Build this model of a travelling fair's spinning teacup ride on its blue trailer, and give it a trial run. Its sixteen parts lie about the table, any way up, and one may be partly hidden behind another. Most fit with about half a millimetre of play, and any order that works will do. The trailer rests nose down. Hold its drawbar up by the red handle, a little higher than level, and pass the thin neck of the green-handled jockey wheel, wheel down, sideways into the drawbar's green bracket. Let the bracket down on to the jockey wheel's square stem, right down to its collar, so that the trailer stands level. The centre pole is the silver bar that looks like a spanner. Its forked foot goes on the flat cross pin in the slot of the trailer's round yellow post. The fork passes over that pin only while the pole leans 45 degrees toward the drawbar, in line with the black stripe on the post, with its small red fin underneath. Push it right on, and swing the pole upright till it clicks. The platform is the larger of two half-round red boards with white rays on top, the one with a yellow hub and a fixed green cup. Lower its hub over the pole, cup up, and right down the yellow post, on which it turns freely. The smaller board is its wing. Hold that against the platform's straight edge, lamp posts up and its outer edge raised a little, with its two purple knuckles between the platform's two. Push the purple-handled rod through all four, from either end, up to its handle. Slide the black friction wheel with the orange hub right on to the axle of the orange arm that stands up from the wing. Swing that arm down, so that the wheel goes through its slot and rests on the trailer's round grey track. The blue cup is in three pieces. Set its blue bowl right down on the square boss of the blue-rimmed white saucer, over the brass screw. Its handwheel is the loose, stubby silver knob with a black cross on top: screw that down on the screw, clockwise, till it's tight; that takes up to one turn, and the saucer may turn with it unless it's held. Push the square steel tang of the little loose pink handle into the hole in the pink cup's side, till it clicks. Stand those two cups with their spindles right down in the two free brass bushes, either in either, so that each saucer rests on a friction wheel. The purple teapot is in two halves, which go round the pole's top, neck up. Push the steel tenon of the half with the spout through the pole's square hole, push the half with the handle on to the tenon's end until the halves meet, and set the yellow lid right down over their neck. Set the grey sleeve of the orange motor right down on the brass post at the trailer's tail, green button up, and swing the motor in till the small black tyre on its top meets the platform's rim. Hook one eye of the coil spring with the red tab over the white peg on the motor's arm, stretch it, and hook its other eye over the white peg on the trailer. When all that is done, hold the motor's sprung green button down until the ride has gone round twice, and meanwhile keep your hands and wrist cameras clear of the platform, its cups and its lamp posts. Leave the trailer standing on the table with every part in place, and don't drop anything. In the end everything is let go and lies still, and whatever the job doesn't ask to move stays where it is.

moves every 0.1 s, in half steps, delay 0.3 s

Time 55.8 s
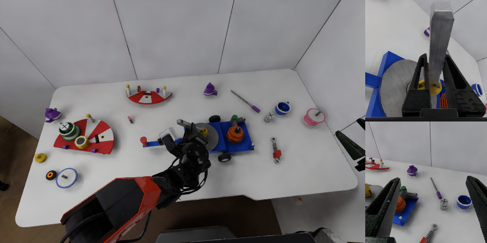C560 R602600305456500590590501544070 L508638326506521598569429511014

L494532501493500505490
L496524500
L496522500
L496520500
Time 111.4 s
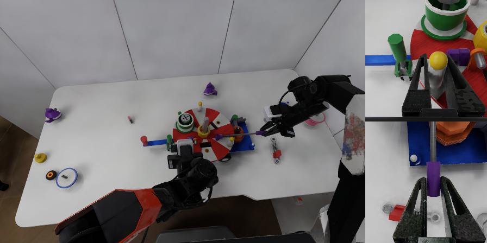C560 R571651326449586494490501600013 L501647315490532594599500511014

R484500498
R484500498
R482500498
R484500498
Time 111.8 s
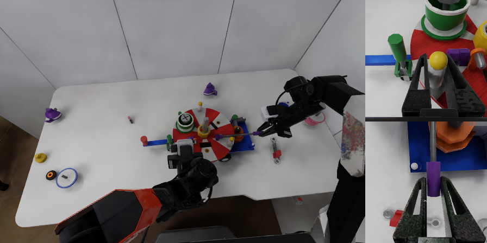C560 R569651326449586494490501600013 L501647315490532594599500511014

R484500498
R484500498
R484500498
R484500498
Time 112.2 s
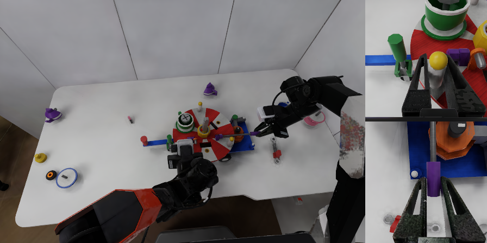C560 R566651325449586494490501600013 L501647315490532594599500511014

R484500498
R486500498
R486500498
R484500498
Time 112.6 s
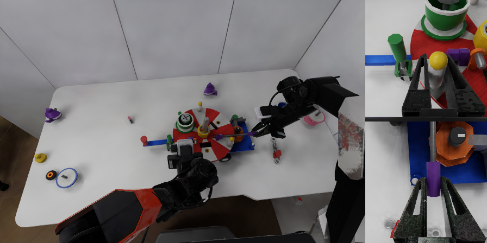C560 R564651325449586494490501600013 L501647315490532594599500511014

R484500498
R484500498
R484500498
R486500498
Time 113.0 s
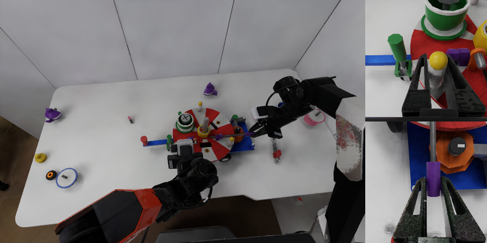C560 R561651325448585494490501600013 L501647315490532594599500511014

R486500498
R484500498
R484500498
R484500498
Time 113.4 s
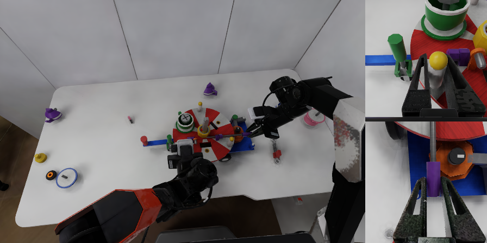C560 R558651325448585494490501600013 L501647315490532594599500511014

R484500498
R486500498
R486500498
R484500498
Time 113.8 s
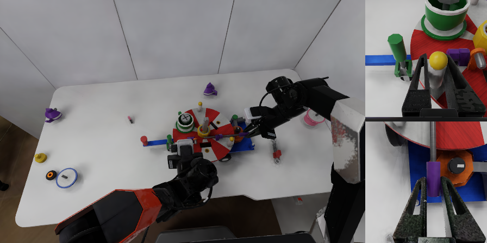C560 R556651324448585494490501600013 L501647315490532594599500511014

R484500498
R484500498
R484500498
R486500498
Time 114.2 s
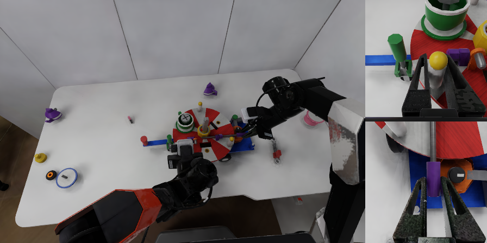C560 R553651324448585494490501600013 L501647315490532594599500511014

R486500498
R484502498
R484502498
R484502498
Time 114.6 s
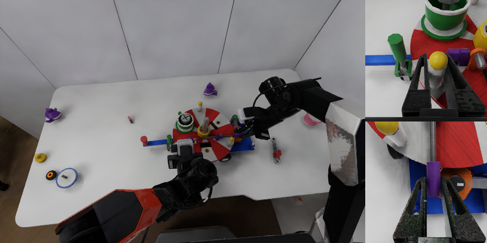C560 R551651324448585494490501600013 L501647315490532594599500511014

R484500496
R484500496
R484502498
R482502498
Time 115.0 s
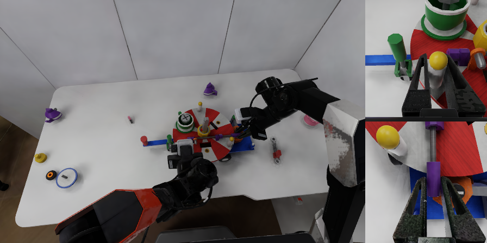C560 R548651324448585494490501600013 L501647315490532594599500511014

R482502498
R480500496
R474502495
R500500500500500500490
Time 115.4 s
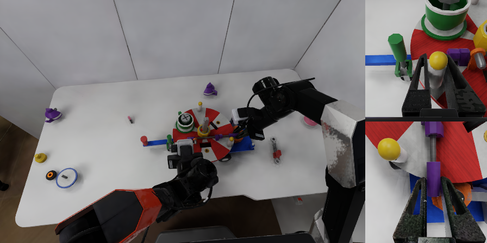C560 R547651324449586495491500600013 L501647315490532594599501511014

R500500500
hold
hold
R492500497
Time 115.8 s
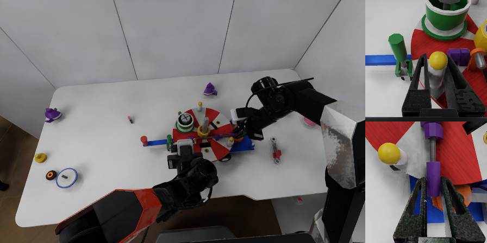C560 R546651323450587495491500600013 L501647315490532594599501511014

R488500497
R484500496
R480500496
R478498495500496504490
R480498496
R482500496
R482500496
R483498494500496502490
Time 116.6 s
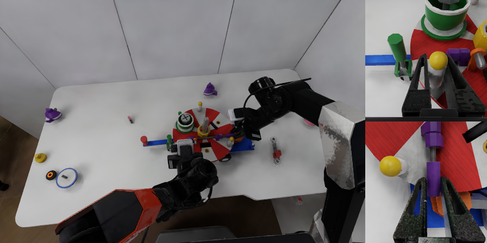C560 R544651323449586495491500600013 L501647315490532594599500511014

R483498494
R483498494
R481500494500496502490
R481498494
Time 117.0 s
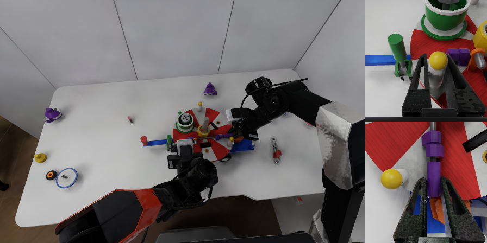C560 R541651323449586495490500599013 L501647315490532594599500511014

R479498492500496504490
R479498492500494504490
R479498492500494504490
R479498492500494504490
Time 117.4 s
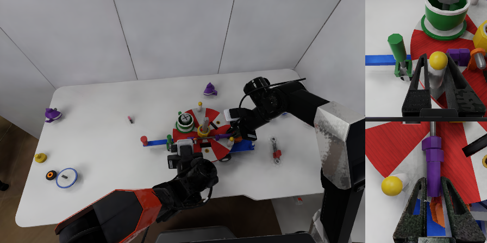C560 R540651323449586495490500599013 L501647315490532594599500511014

R479498492500494504490
R479498492500494504490
R479498492500494504490
R479498492500494504490
R479498492500494504490
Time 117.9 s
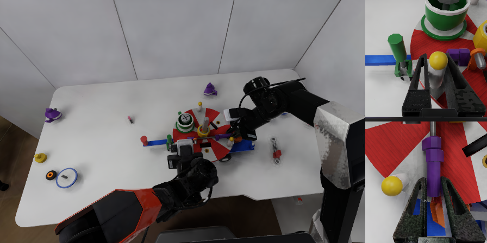C560 R540651323449586494490500599013 L501647315490532594599500511014

R481498492502496504514
R479498492502496504510
R481498494502494504508
R497500494
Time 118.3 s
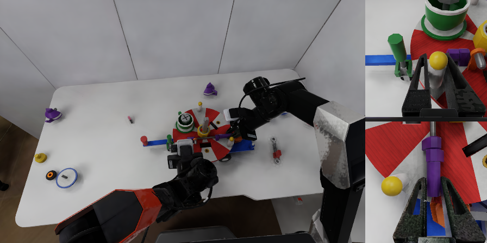C560 R540651323449586494490501599014 L501647315490532594599500511014

R497500494
R499500494
R508488497 L500502500502500500490
R516474500 L500502498504500500490
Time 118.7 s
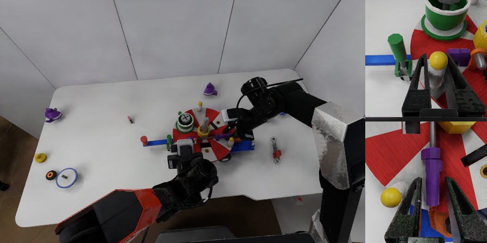C560 R538650323447585494488499599023 L501647315490532594599500511014

R528460503 L500502498506500501490
R535452508 L500502498508500501490
R531460510 L500502498508500501490
R523474511
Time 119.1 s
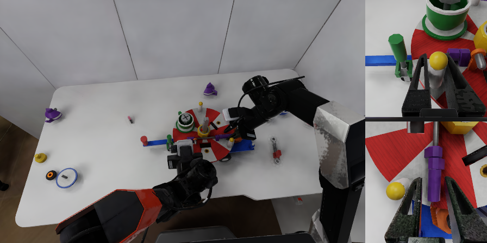C560 R539648322447585492486500599022 L501647315490531595599500511014

R515488514
R511496513
R509500513
R509500513
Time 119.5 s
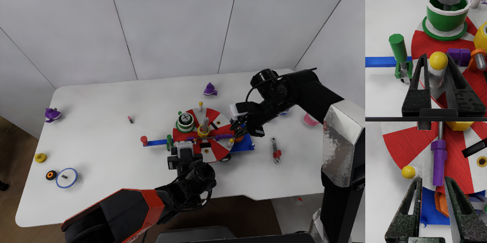C560 R542641321447584491486502599022 L501647314490527596599500511014

R509500513
R509500511
R507502509
R505502507
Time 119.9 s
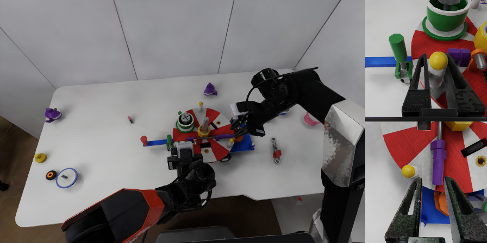C560 R542641321447584491486501599022 L501647314490527596599500511014

R504502504
hold
hold
hold
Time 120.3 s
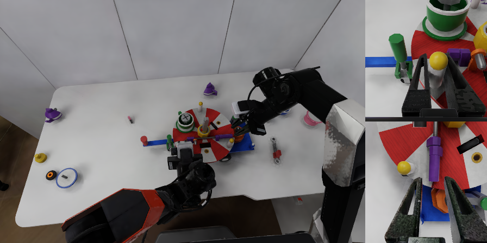C560 R543641322447584493487500599022 L501647314490527596599500511014

L500500500500500502514
L500500500500500500511
L500502500500500500509
L496506502
L494506501
L496504502
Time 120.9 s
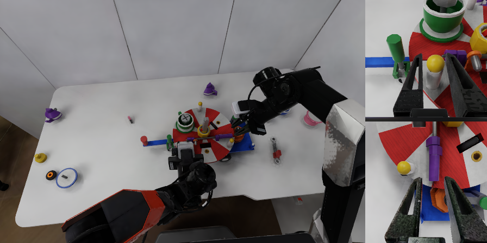C560 R543641323447584493487500599022 L502646314490526596599499510024

L498500486
L501496472
L503488454
L508482445
L507482453
L508484467
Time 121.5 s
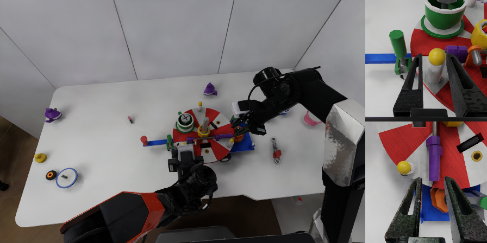C560 R543641323447584493487500599022 L502646311490527596599500511024

L502490484
L501496492
hold
hold
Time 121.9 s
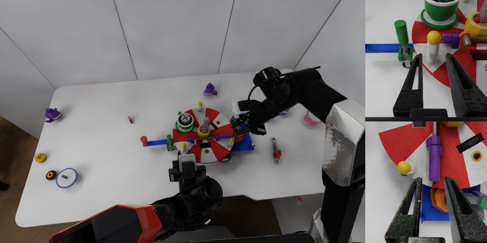C560 R543641323447584493487500599022 L503644304490527596599499510024

hold
hold
hold
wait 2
R510492497502508504500 L482498496497494494528
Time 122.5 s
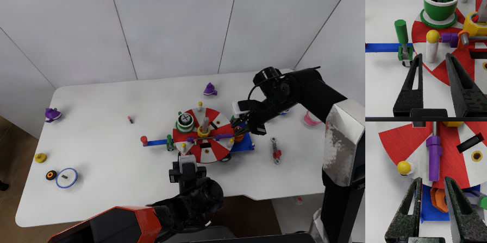C560 R543641323447584493487500599022 L503644304491527596599499510024

R521482496505514511500 L467498490493488487528
R550458488513530524500 L432488478487478474517
R575442478518544534500 L403480469484470462500
R598430467521554541500 L384468462483464456500
R603430464525556543500 L378464462483460454500
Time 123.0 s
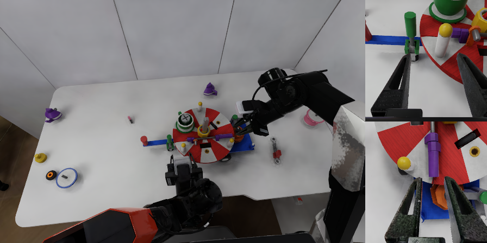C560 R546639323442582499493497600022 L498646301487532594598494516050

R607432462525558543500 L376466460481460454500
R607432462525558545500 L376466462481460454500
R607432464527558543500 L374466461483458452500
R607432464527558541500 L370468461483456452500
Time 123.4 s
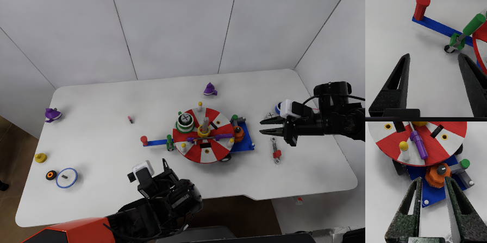C560 R563626318427559533531486594022 L477644293476550583586471542052

R599440465524552537500 L368472461484454450500
R590446468522548533500 L363472462486450448500
R575456474519540528500 L368484477487450452500
R563464477516534522500 L370496489487448454500
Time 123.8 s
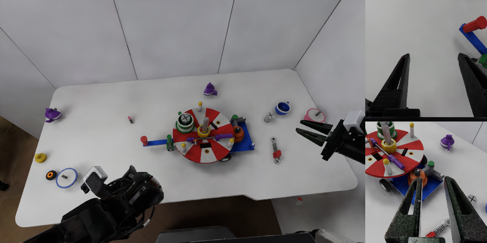C560 R583611312432528568568488572022 L456642285475570567561458567052

R546474481512526517500 L365518505483444452500
R536480484511520513500 L351532517478440447500
R523490491505512507500 L332544525475434441500
R515494494504508504500 L313554531472428432500
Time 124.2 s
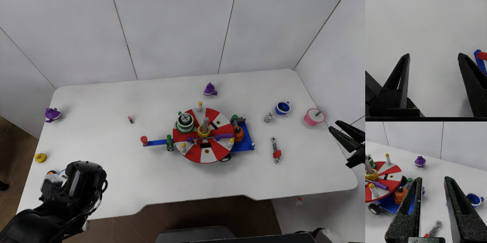C560 R597602308449507586586497551022 L438641281483583553533454583052

R504496496 L297564531468424426500
L285570532465420421500
L279578529463420419500
L282584525463422421500
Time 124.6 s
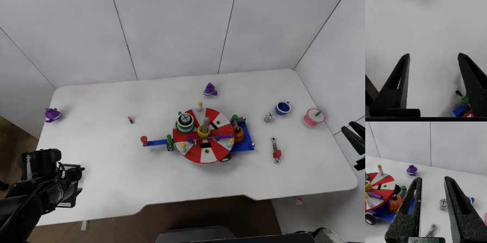C560 R601600306456500590590500544022 L423644284492591541505459591052

L309584516468432428500
L331582513471442434500
L369574505478454447500
L405566499482466460500
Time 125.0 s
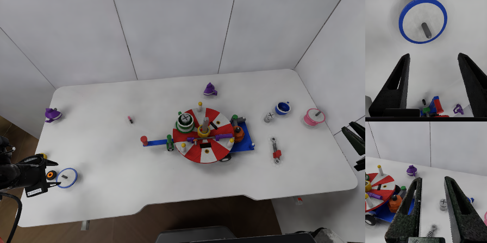C560 R601600306456500590590500544022 L399649289511595529466476591052

L448552496489482477500
L482532496493494489500
L496512502
L498504502
